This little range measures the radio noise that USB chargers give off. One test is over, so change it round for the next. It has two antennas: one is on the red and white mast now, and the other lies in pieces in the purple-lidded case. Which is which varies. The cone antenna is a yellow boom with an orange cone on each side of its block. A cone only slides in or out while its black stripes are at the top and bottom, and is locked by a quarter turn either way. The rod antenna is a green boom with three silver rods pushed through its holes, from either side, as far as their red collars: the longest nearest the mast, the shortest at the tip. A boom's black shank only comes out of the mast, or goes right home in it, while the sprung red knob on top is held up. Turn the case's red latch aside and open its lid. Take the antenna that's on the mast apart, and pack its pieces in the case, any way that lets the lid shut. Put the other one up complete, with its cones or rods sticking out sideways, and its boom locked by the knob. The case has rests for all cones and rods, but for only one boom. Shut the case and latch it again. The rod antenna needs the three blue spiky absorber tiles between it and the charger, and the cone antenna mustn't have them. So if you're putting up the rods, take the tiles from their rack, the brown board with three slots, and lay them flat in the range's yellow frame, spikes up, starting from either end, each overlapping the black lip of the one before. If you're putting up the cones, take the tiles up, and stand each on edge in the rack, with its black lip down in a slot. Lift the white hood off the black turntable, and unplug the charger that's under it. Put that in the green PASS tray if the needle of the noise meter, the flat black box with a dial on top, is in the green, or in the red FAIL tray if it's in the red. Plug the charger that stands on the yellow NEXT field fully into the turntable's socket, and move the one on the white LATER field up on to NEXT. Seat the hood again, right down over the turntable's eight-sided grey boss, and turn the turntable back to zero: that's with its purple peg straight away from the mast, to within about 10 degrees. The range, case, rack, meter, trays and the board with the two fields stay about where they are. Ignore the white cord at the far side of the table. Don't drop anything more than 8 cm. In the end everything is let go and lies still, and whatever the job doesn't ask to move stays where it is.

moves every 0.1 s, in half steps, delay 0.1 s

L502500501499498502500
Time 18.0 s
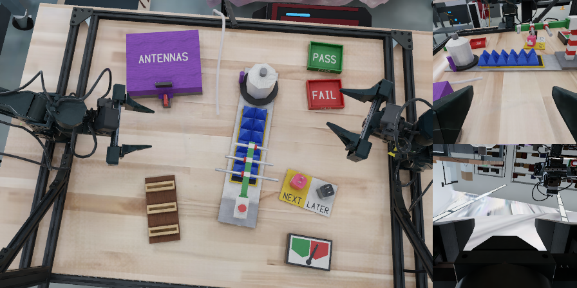C574 R568690328408496538462508408080 L465709320596528499496511401080

L501502505493496508500
L503504511486490515500
L504506516479484523500
L506508520474480528500
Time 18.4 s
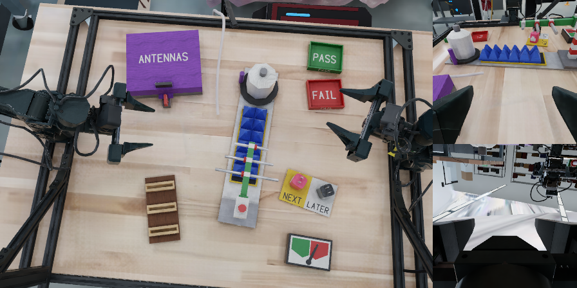C574 R568690328408496538462508408080 L465710322594535502500505400080

L508510526469474533500
L510512527464468537500
L510514530461460542500
L510516534458452542500
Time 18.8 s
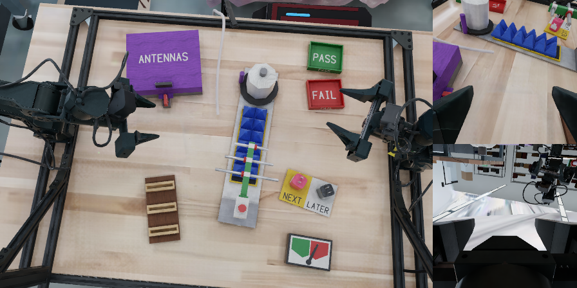C574 R568690328408496538462508408080 L466712327581558509522485404080

L508520537457446544500
L507522539457442544500
L507522539458438542500
L507526539461436542500
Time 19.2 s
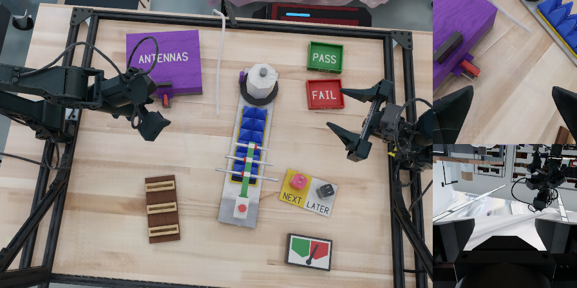C574 R568690328408496538462508408080 L468717334552584515563474427080

L504528540464434541500
L502526536467436539500
L498526534472438535500
L498524531476444532500
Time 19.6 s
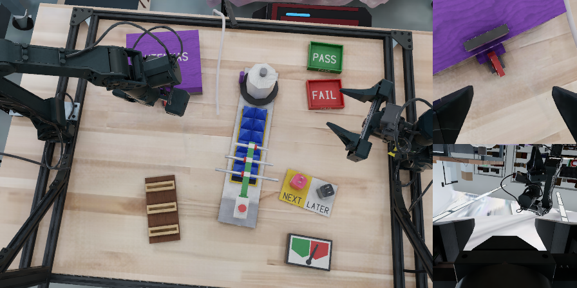C574 R568690328408496538462508408080 L468722341520597510594484469080

L498522527481452528500
L498518522486460524500
L497514517490470517500
L498508508494482510500
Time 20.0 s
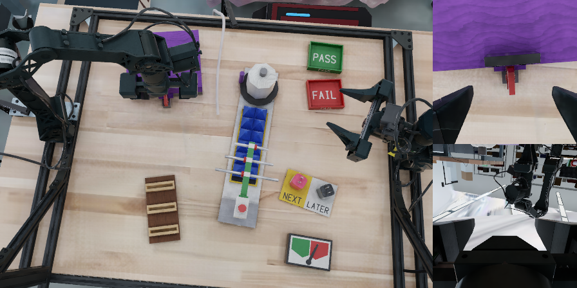C574 R568690328408496538462508408080 L468725345501600502600499499080

L499504502498492503500
hold
hold
hold
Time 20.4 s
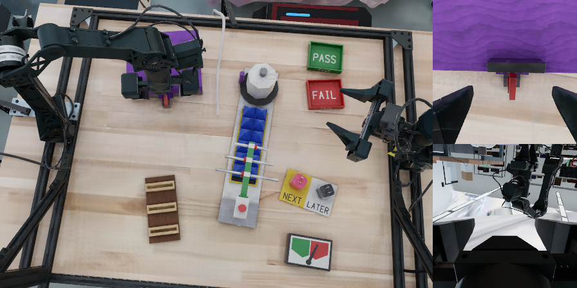C574 R568690328408496538462508408080 L468726346497600500600503507080

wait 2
L498500499499500502495
L500500500500500500495
L502502501500500500490
L500508500500500500490
L500510500500500500490
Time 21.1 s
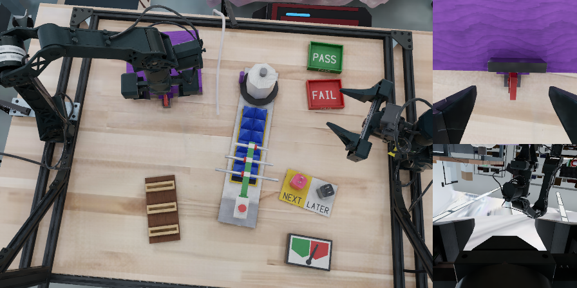C574 R568690328408496538462508408080 L468726346497600500600503507071

L503510499501500498490
L503510499501500498490
L501510498500500500490
L500510500500500500490
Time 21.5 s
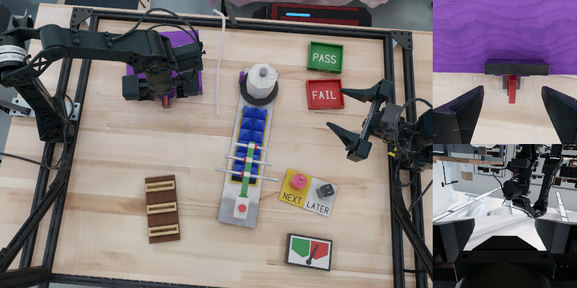C574 R568690328408496538462508408080 L468728346497600500600503507058

L501510498500498500490
L501510498498498499490
L501508498498500499490
L500504500500500500490
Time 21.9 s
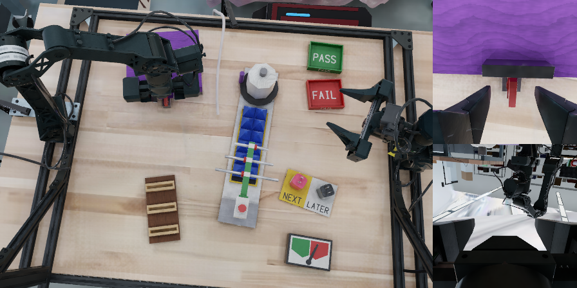C574 R568690328408496538462508408080 L468730346498600500600502508043

L499502502500500500490
L500502500500500500490
L500502500500500500490
L499500502500500500490
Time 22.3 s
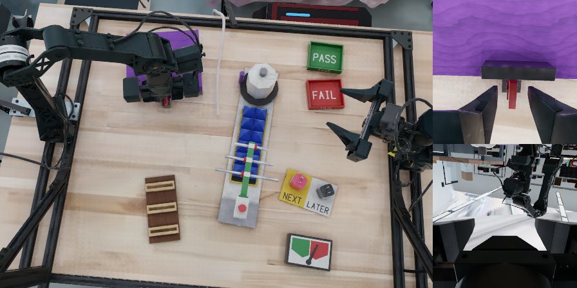C574 R568690328408496538462508408080 L468731346498600500600502508030

L497500501500500500490
L498502499500500500490
L500500500500500500491
L500500500500500500492
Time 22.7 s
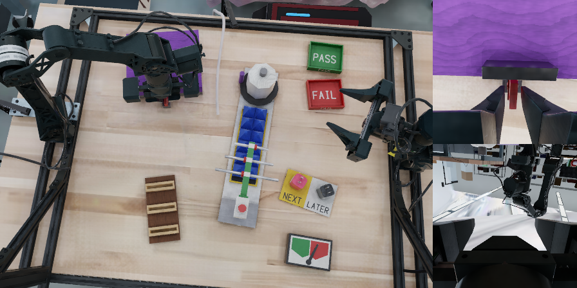C574 R568690328408496538462508408080 L468731346498600500600502508015

L500500500500500500494
L500500500500500500495
L500500500500500500495
L500500500500500500495
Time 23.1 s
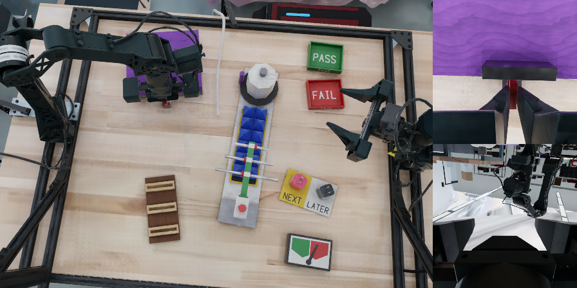C574 R568690328408496538462508408080 L468731346498600500600502508007

L500500500500500500495
L500500500500500500505
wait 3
L500500500502536501500
L500500500502572501500
L502500501502592501500
L500500500502590501500
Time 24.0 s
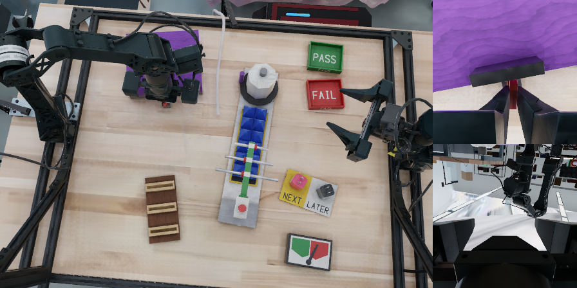C574 R568690328408496538462508408080 L468731346498600500599502485007

L500498500502588501500
L500500500502588501500
L502500501503588499500
L502500501503590499500
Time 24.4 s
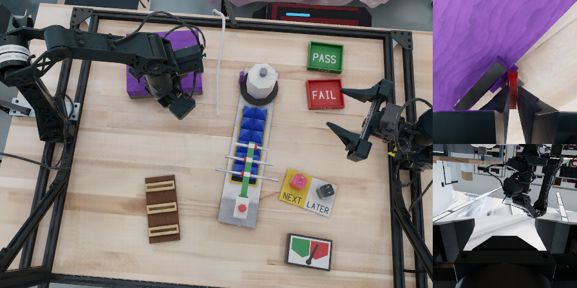C574 R568690328408496538462508408080 L468731347499600501566501425007

L500500500502590501500
L500500500502588501500
L500500500503552499500
L500500500500518500500
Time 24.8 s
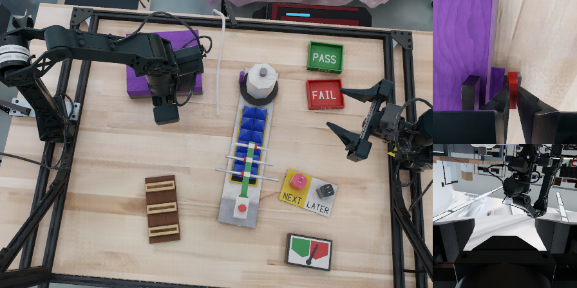C574 R568690328408496538462508408080 L468731347500600501518501402007

hold
hold
hold
L502500501500500500514
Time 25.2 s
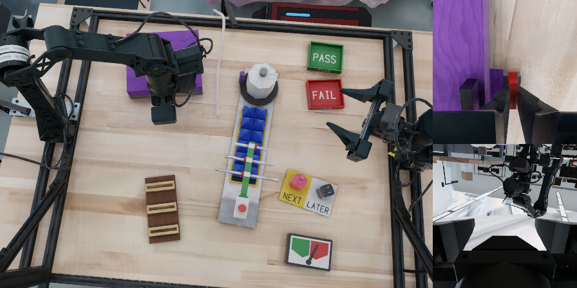C574 R568690328408496538462508408080 L469731347500600501510501400007

L502498501501500498509
L500500500500500500505
hold
hold
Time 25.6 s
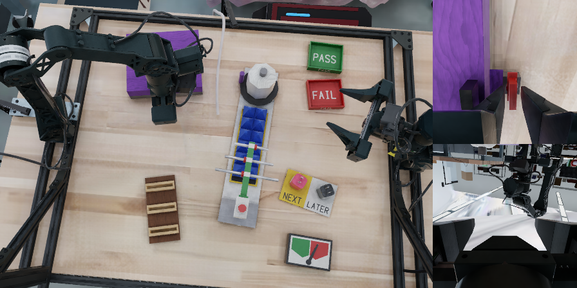C574 R568690328408496538462508408080 L469731347500600501510501400016

hold
L498458499500500500539
L497416501500500500539
L497436501500500500527
L500480500500500500508
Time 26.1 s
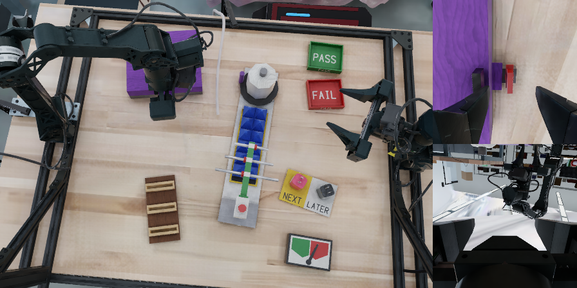C574 R568690328408496538462508408080 L469723347500600500509500400046

hold
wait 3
L498500499502498501500
L497502501503494502500
L497502501505488503500
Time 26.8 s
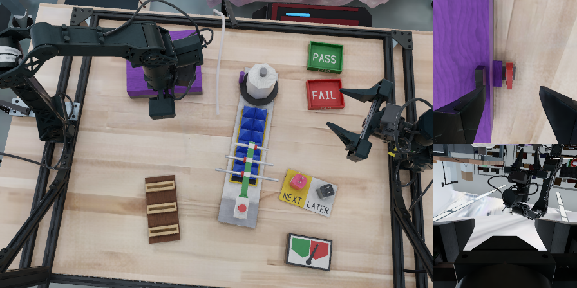C574 R568690328408496538462508408080 L469720347500600501510501401054

L495502501507482504500
L495502501510478506500
L495502501513474506500
L495500501516470505500
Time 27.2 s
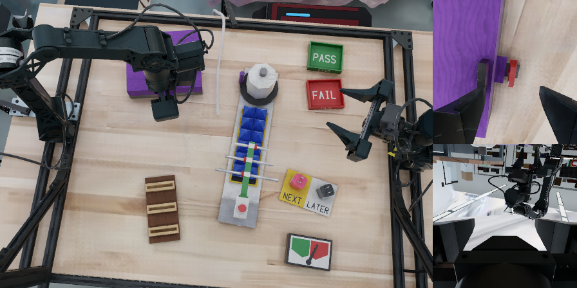C574 R568690328408496538462508408080 L468721347496600507522508403054

L493500503519468504500
L493500503520464505500
L493498503522462502500
L495496504524462498500
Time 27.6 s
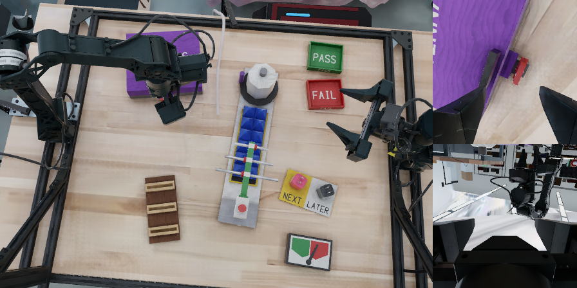C574 R568690328408496538462508408080 L466721347490598517540520411054

L495496504525462497500
L497494505526462495500
L497492505527462493500
L500490504530464490500
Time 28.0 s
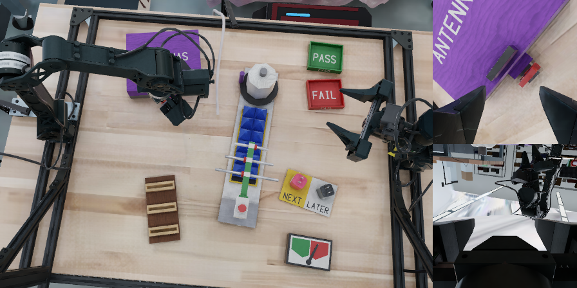C574 R568690328408496538462508408080 L465720348485593533565535432054

L502490504529466487500
L502490504527468486500
L502488504525472485500
L503488502524474484500
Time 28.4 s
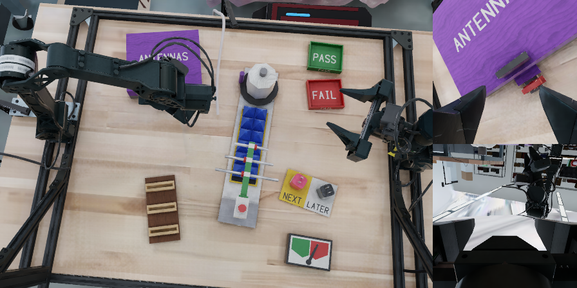C574 R568690328408496538462508408080 L465718348483586548581540457054

L505488503522476483500
L506490501521480485500
L504490500518484485500
L503492499514488488500
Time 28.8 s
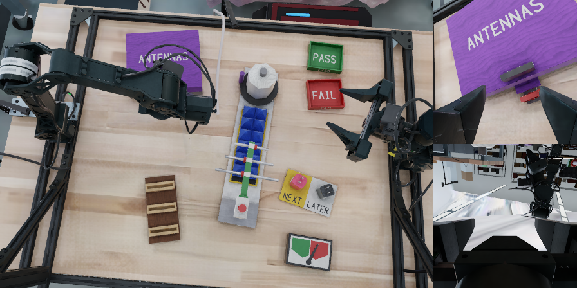C574 R568690328408496538462508408080 L466716348484580558590536476054

L502494501510492492500
L502496501505496496500
hold
hold
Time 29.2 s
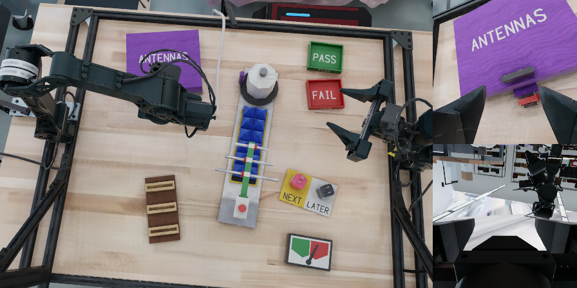C574 R568690328408496538462508408080 L467715348485577562593533482054

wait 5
L503504499502496497500
L505516499508492491500
L507530500516486484500
L508540498523482477500
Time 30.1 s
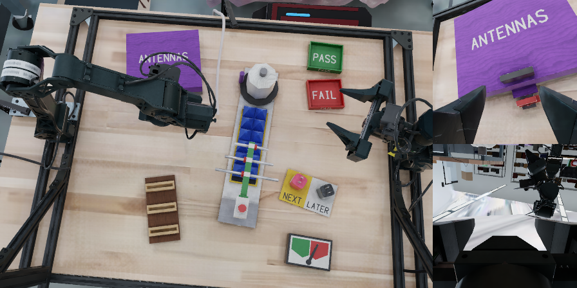C574 R568690328408496538462508408080 L467717348485575565595530487054

L507544497525482471500
L505546496524482468500
L504542498520484470500
L501532498517488475500
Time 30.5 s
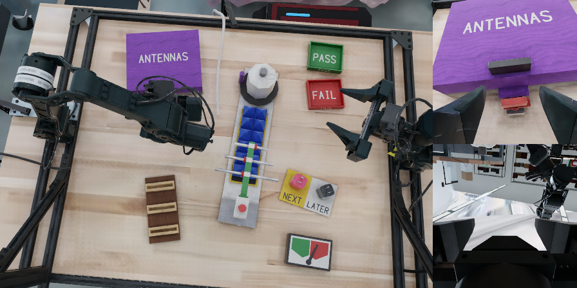C574 R568690328408496538462508408080 L468726348491566575599511503054

L498518499512492484500
L498508499506498494500
hold
hold
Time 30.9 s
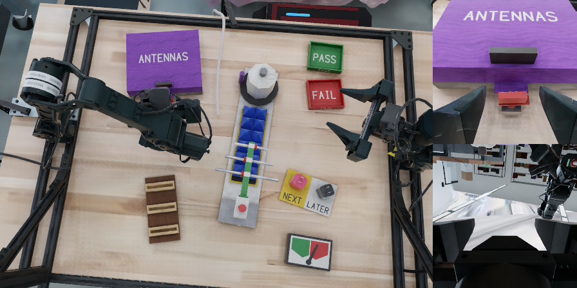C574 R568690328408496538462508408080 L468729347494561579600500508054

hold
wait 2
L501504503
L500508504
L499508506
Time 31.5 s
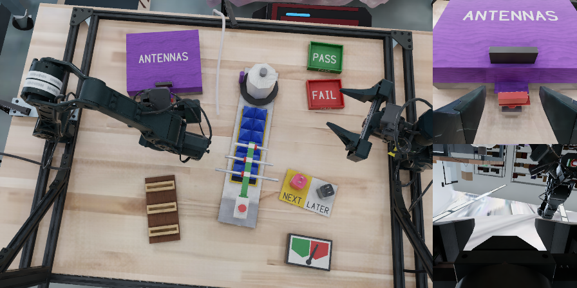C574 R568690328408496538462508408080 L468730348494561579600501507054

L500510504
L500510504
L500508504
L500508504
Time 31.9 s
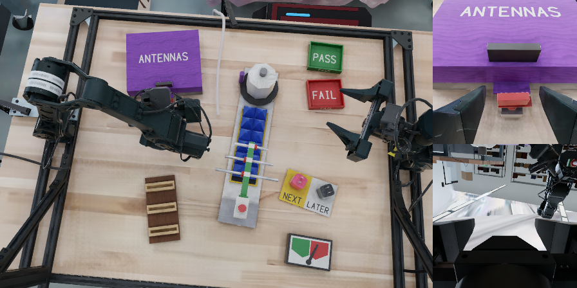C574 R568690328408496538462508408080 L468732349494561579600501507054

L500508504
L499510506
L499508506
L500508504
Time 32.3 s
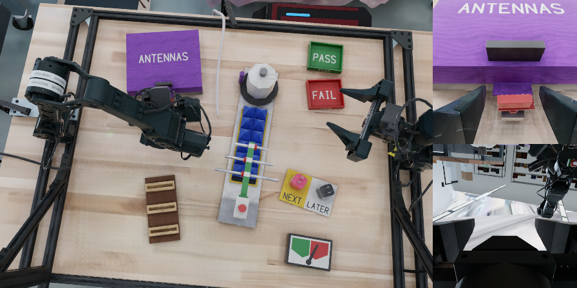C574 R568690328408496538462508408080 L468733350494561579600501507054

L500508504
L498508503
L499504502500498500495
L500500500500500500495
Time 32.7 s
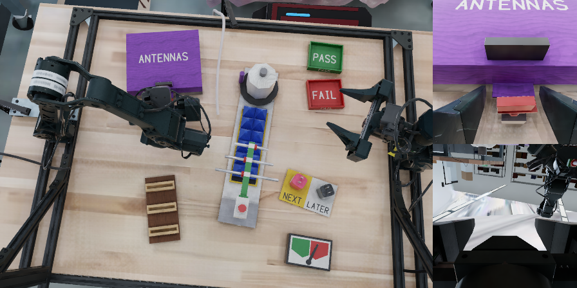C574 R568690328408496538462508408080 L468735351494561579600501507053

L503500499500500500490
L500500500499500502490
L500500500500500500490
L500500500500500500490
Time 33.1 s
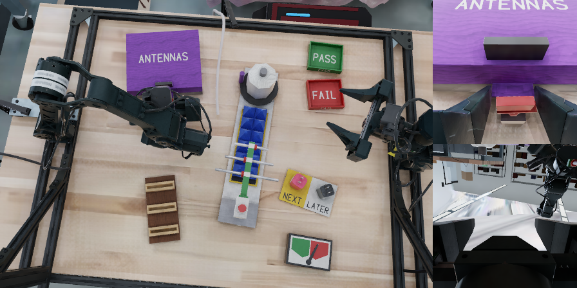C574 R568690328408496538462508408080 L468735351493561579600501508041

L498500499500500500490
L500500500498500499495
L500500500500500500495
L500500500500500500495
